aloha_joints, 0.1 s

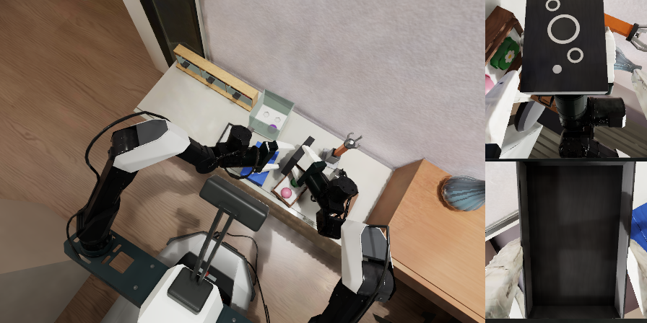R joints 20 111 -59 -57 32 90, 481 -83 106, 56 79 -26, -48 5 -88, 85. L joints -42 109 -70 -39 -5 -82, 441 -35 146, 56 -73 -40, 47 -12 88, 100. Camera 203 -33 888, 22 13 -97, 50 -87 0
[-0.735, 1.907, -1.220, -0.679, -0.079, -1.423, 0.99, 0.350, 1.943, -1.036, -0.999, 0.561, 1.574, 0.85]

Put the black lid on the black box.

[-0.732, 1.920, -1.228, -0.686, -0.081, -1.423, 1.00, 0.368, 1.981, -1.041, -1.097, 0.568, 1.639, 0.73]
